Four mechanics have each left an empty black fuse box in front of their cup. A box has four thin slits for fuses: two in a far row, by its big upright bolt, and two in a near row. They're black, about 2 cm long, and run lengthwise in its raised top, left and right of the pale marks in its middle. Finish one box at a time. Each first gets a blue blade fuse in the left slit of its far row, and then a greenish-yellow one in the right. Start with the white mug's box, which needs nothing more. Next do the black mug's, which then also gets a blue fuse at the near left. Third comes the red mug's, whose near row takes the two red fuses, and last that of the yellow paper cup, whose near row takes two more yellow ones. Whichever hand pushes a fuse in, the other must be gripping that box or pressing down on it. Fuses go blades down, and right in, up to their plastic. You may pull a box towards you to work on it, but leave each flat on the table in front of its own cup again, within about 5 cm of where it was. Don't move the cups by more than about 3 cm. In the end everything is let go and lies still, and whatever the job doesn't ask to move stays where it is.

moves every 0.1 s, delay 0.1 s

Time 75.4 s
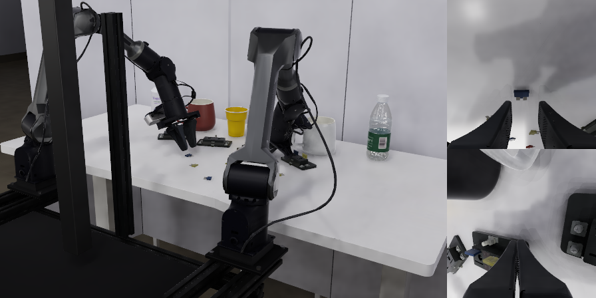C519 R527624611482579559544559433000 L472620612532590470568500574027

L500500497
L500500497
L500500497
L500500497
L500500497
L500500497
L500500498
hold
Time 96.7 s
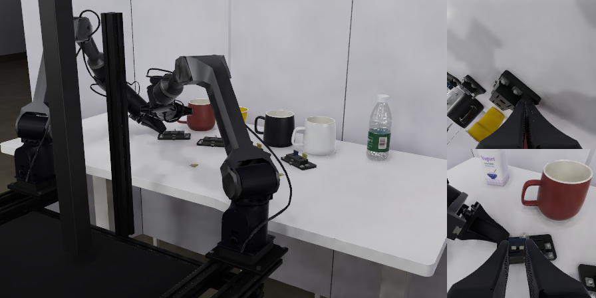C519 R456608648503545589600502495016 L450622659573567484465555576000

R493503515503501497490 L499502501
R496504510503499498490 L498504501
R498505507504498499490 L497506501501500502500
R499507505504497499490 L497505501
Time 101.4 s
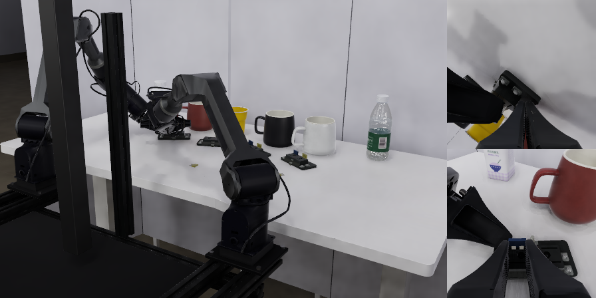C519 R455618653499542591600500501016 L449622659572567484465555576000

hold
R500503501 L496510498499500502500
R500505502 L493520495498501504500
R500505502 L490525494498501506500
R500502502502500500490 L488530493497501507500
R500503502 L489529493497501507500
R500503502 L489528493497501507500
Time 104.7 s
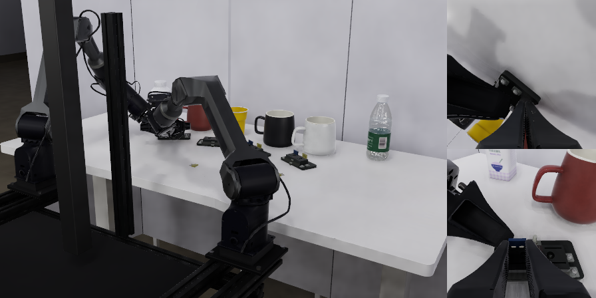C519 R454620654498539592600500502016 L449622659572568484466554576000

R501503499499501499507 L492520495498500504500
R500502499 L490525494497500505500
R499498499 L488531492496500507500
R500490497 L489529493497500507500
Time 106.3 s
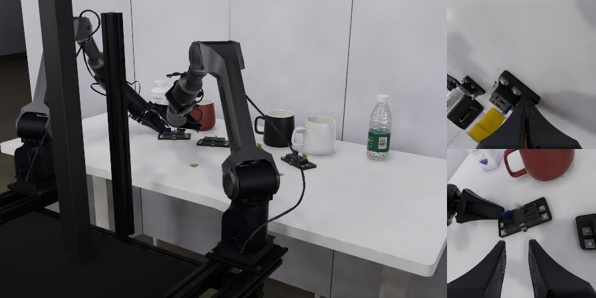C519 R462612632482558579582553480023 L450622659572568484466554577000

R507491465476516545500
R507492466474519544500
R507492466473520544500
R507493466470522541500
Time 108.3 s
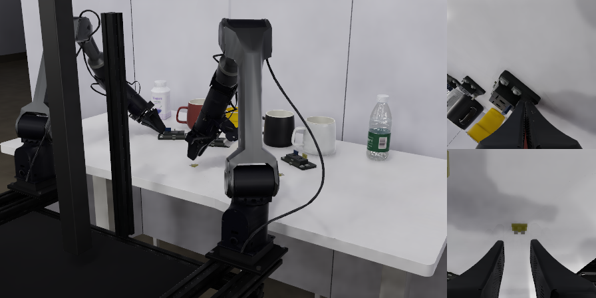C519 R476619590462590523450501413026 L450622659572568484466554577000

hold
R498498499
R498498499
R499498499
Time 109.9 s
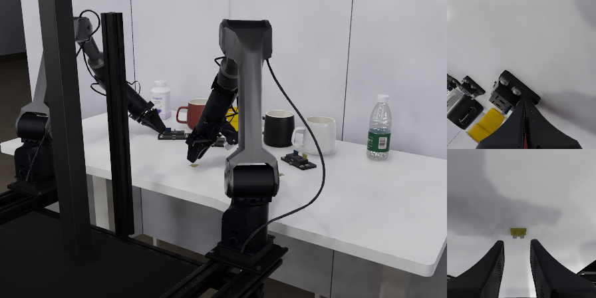C519 R476622590461589522450500414026 L450622659572568484466554577000

R499509498499500500500
R499509497498500500500
R499503498
R498499499500500501500
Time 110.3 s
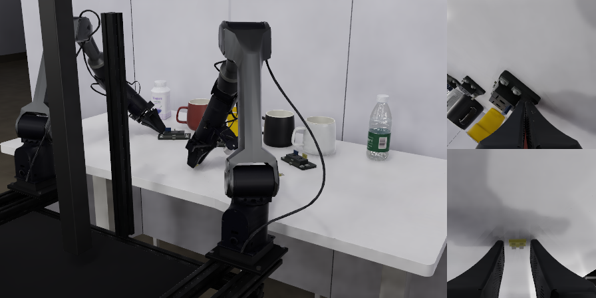C519 R476624590461589522450499414026 L449622659572568484466554577000

R498500499
R498500499
R499500499
R499500498
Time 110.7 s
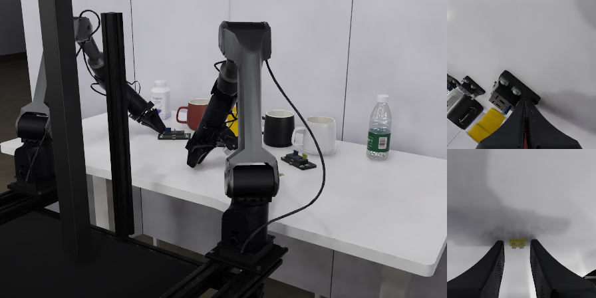C519 R476624590461589522450499414026 L449622659572568484466554577000

hold
R499500498
R499500498
R499500498
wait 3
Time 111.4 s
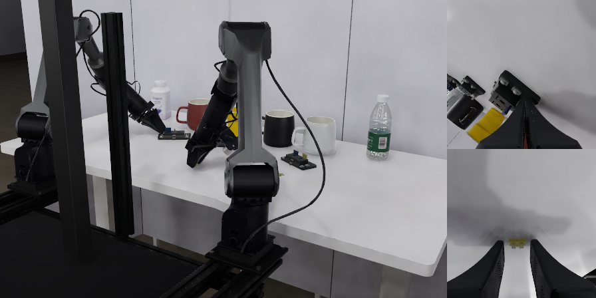C519 R475624590461589522450499414026 L449622659572568484466554577000

hold
R500501499499500500493
R501502499499500500493
R501502499499500500476
R500501500500500500479
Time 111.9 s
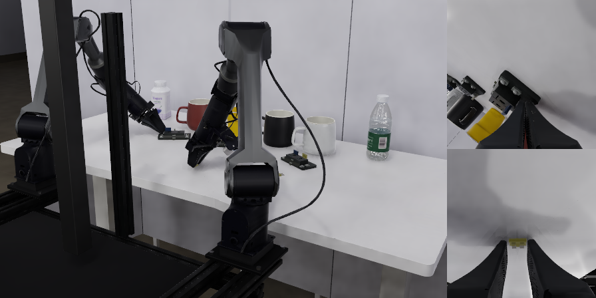C519 R476624590461589523449499414016 L449622659572568484466554577000

R500501500500500500484
R500500500500500500484
R500491500500500500484
R500482500
R498476508504499500490
R496471516508497501490
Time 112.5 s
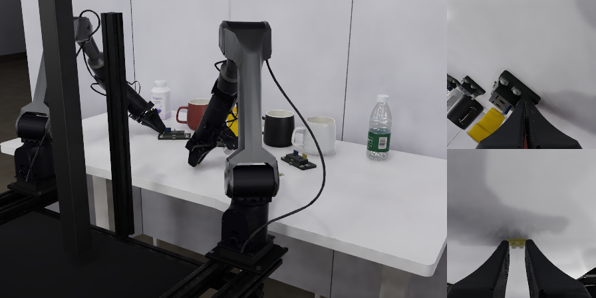C519 R476623590461589522449498414016 L449622659572568484466554577000

R493467530520490502490
R491465538529483502490
R490467540535479499490
R492469540537480496490
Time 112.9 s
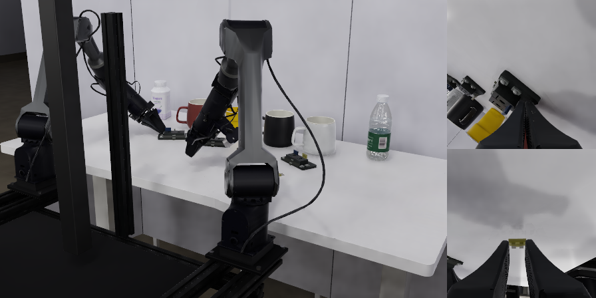C519 R473617597454582533463516409016 L449622659572568484466554577000

R494473537536481492490
R495478532535482488490
R495482531534482482490
R494484531534481476490
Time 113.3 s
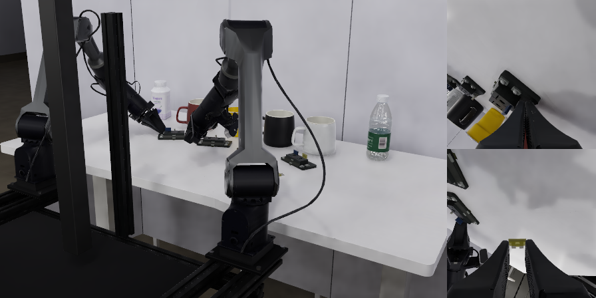C519 R472611608453571553486553417016 L449622659572568484466554577000

R492487533533479468490
R491488536533478462490
R491487539532478457490
R491485540531478454490
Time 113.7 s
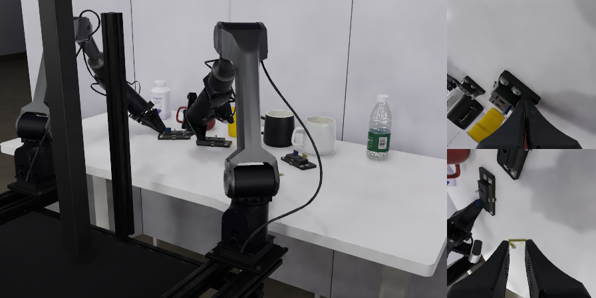C519 R470610618464566566530575441016 L449622659572568484466554577000

R491486541529479452490
R491487542527479450490
R490489543525481448490
R490489544523483446490
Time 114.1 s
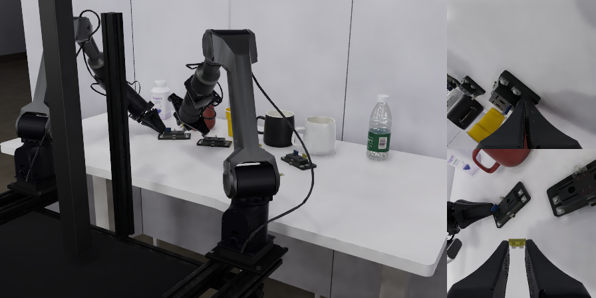C519 R468610630481561577578557475016 L449622659572568484466554577000

R490491544518486450490
R491493543514489454490
R491495540510493465490
R492496536507496474490
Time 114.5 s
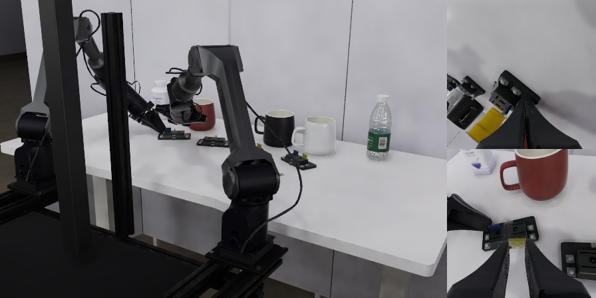C519 R465611644498554584599512494016 L449622659572568484466554577000

R492496528506498486490
R494495521505499493490
R496495515505499498490
R498496512506498500490
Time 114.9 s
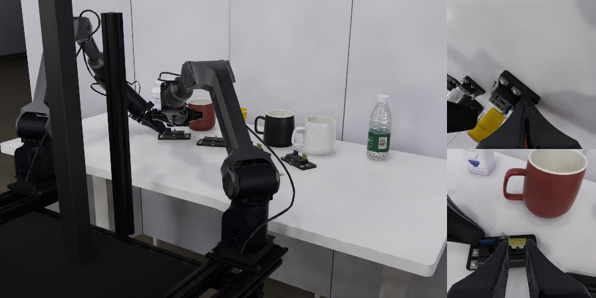C519 R464614651503551586600500496016 L449622659572568484466554577000

R499496510507498500490
R499496509507497501490
R500496507505498500490
R499495505503498501490
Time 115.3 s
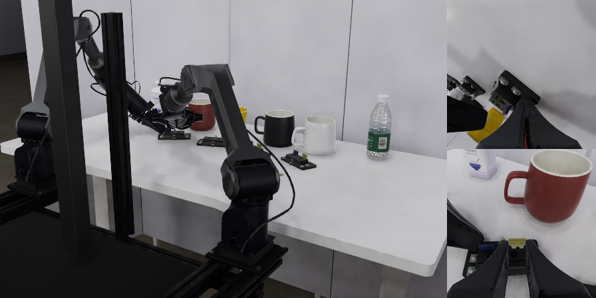C519 R464615652502547588600500497016 L449622659572568484466554577000

R498494504
R497493503
R497493503
R497493503
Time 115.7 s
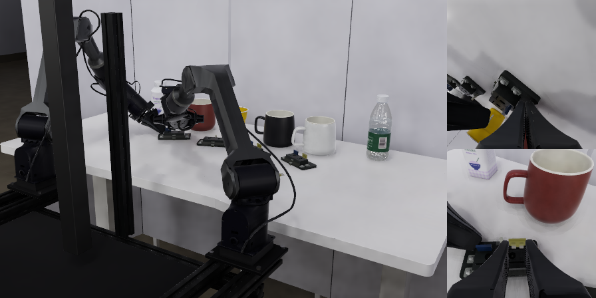C519 R465616653502547588600500498016 L449622659572568484466554577000

R497493503
R497493503
R497493503
R497493503
R497493503
R498493502
R499493502
R499494502
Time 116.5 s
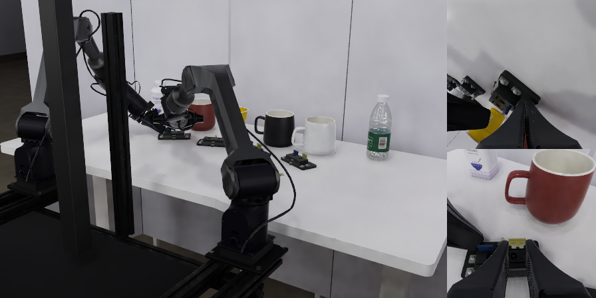C519 R464615653501547588600500499016 L449622659572568484466554577000

R500495502
R500494502
R500495502
R500495502
R500494502
R500495502
R500495502
R500495502
R500495502
R500500503500499500490
R501505503500498499490
R501507503
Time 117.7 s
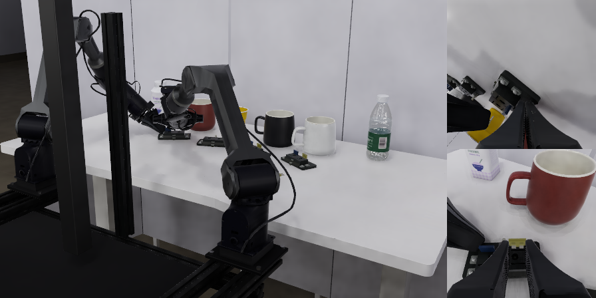C519 R463616653500547588600500500016 L449622659572568484466554577000

R501507502
R501503502
hold
R500498501
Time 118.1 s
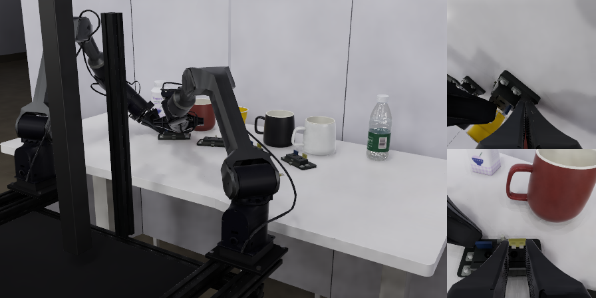C519 R464618653499547588600499501016 L449622659572568484466554577000

R500497501
R500497501
R500498501
R500498501
R500498501
R500498501
R500498501
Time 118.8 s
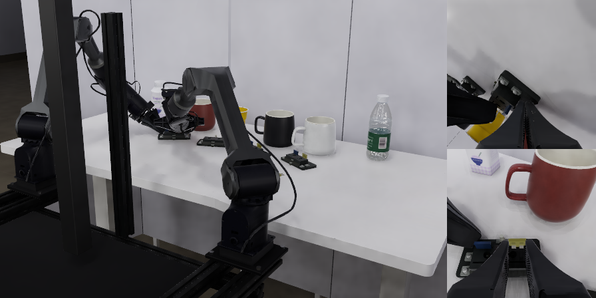C519 R464618654499547588600499501016 L449622659572568484466554577000

R500498501
R500498501
R500498501
R500500501 L496510497498500502500
R499502500 L492520494497500504500
R499504500 L490526493497500506500
R499504500 L488530492496500507500
R499504501 L489528494497500507500
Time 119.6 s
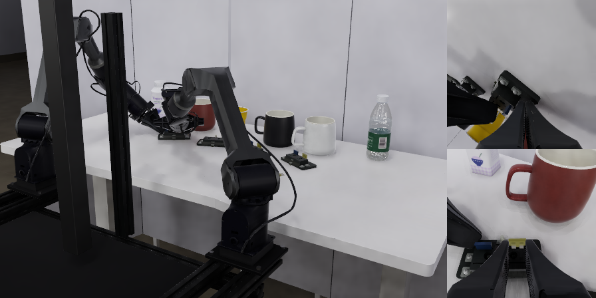C519 R464618654499547588600499501016 L449622659572568484466554577000

R499503501501499500490 L489528494497500506500
R499503501 L490527494497500506500
R500503501 L489527494497500506500
R501506500 L489527494497500506500
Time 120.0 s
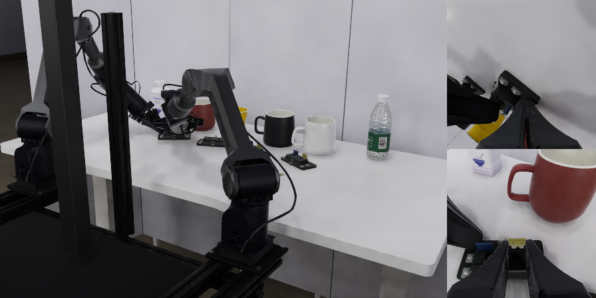C519 R463619654498546589600500502016 L449622659572568484466554577000

R501506499 L490527494497500506500
R500505499 L490527494497500506500
R500505499 L489527494497500506500
R501505499 L496511498499500502500
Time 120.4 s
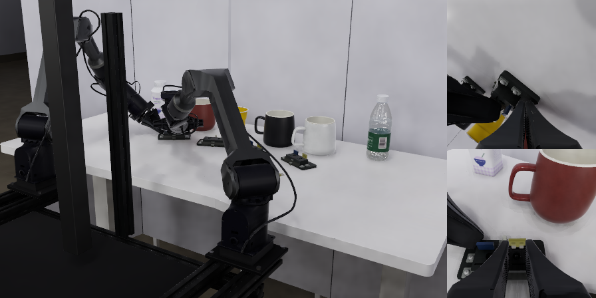C519 R463619654498545589600500503016 L449622659572568484466554577000

R501505499 L502494502500499498500
R501505499 L502496502
R501505499
R501505499
R501505498
R500504498
R500504499
R501504499
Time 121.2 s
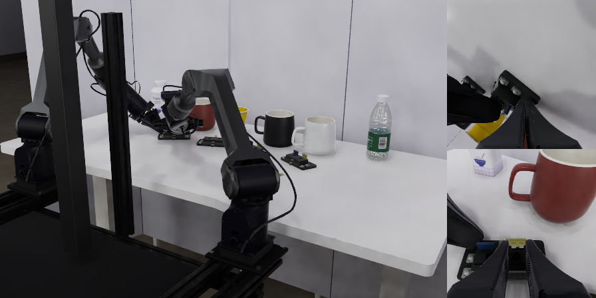C519 R463619654498545589600500503016 L449622659572568484466554577000

R501504499
R501504498
R500504498
R501504499
R501504499
R501504498
R500498500
R500491502501500500490
R500492501
R500492501
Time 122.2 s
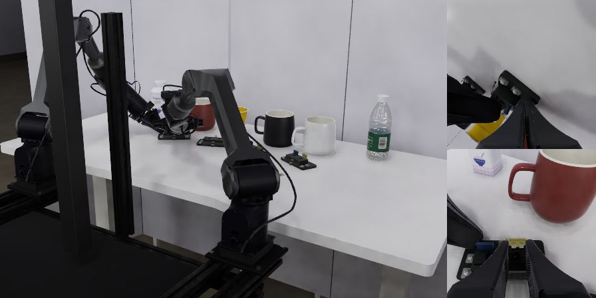C519 R463619654498546589600500503016 L449622659572568484466554577000

R500493501
R500493501
R500492501
R500493501
R500493501
R500493501
R500493501
R500493501
R499493501
R499493501
R499493501
R500493501
R500493501
R500493501
R500493501
R500493501
R500494501
R499493501
R500493501
R500493501
R500493501
R499493501
R499494501
R500494501
R500494501
R500494501
R500494501
R500494501
R500494501
R500494501
R500494501
R500495501
R500497500
hold
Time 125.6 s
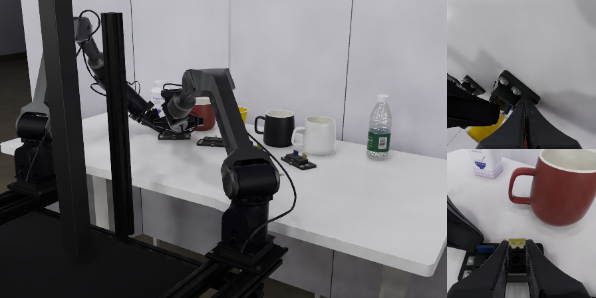C519 R463618655498545589600500503016 L449622659572567484466554577000

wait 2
R501491500
R501483500
R500477500
R499474500
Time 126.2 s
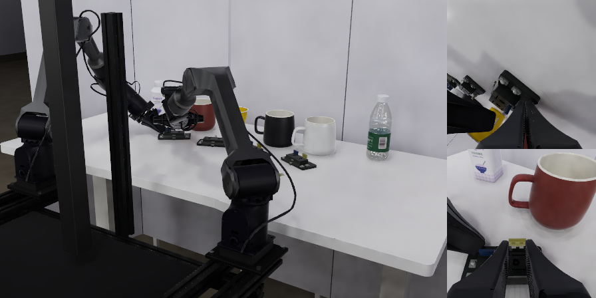C519 R464614655498545589600500502016 L449622659572567484466554577000

R499483496498502501490
R498493492496504501490
R497503491495504501490
R496508491495504500490
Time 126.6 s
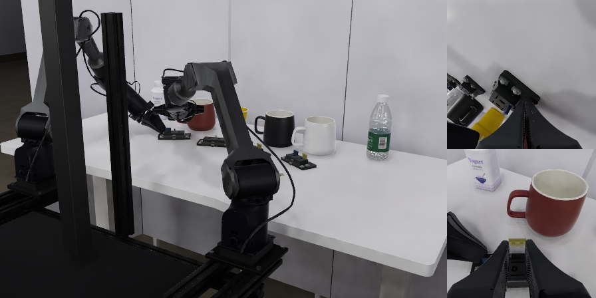C519 R464609654500547588600501499016 L449622659572567484466554577000

R497509496498502499490
R499510500501500499490
R500512502502499499490
R500516502502498499490
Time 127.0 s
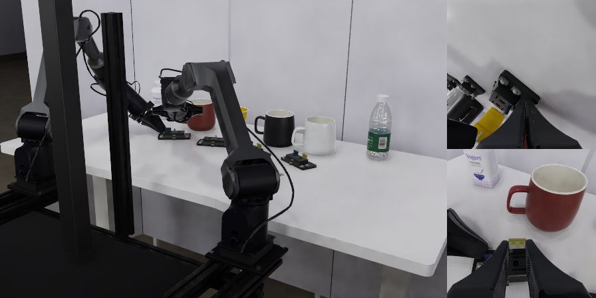C519 R464608654501546589600501498016 L449622659572567484466554576000

R501519500
R501519498
R501517498
R500516498
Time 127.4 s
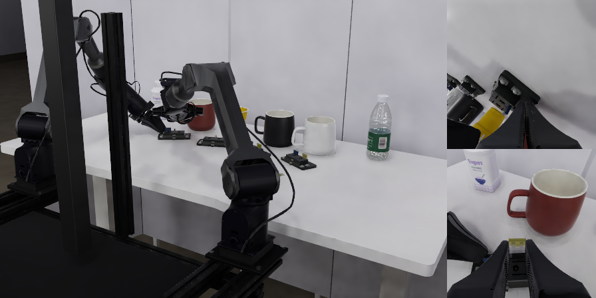C519 R464609654501544590600500499016 L449622659572567484466554576000

R499515497
R499515497
R500516497
R500515497
R500515497
R500515498
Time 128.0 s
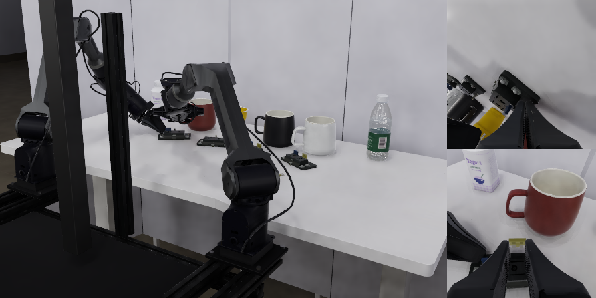C519 R464610654501544590600500499016 L449622659572567484466554576000

R499515498
R499514498
R499515497
R499525497496498499490
R499536496494497499490
R499539496493497499490
R500536496494499499490
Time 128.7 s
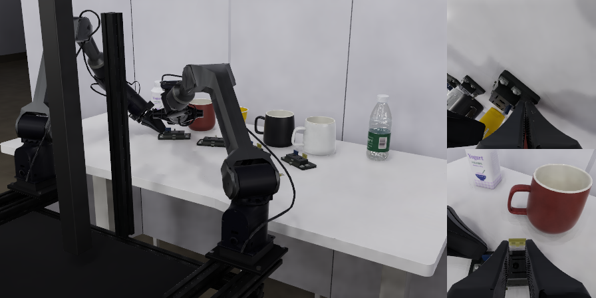C519 R463614654498546589600500502016 L449622659572567484466554576000

R500527496495500499490
R501519497497500499490
R501515497
R501514497
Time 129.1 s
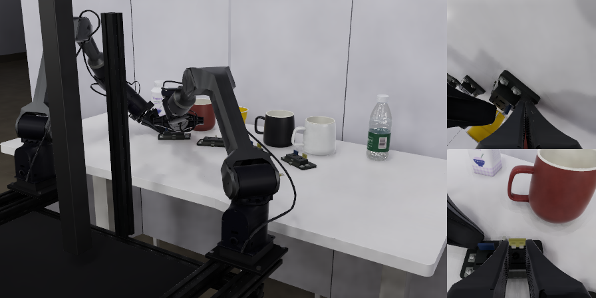C519 R463617654498547588600501502016 L449622659572567484466554576000

R501514497497500499490
R501514497497500498490
R501514497497500499490
R501514497
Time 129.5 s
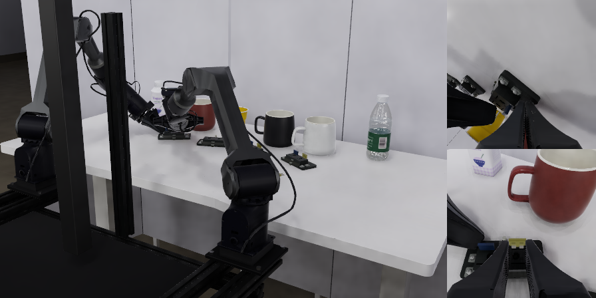C519 R464617654498548588600500502016 L449622659572567484466554576000

R501514497
R500514497
R500514497
R500514497
R501514497
R502514497498500499490 L496510497499500502500
R503515498498501498490 L492520495498501505500
R502515498 L490526493498501506500
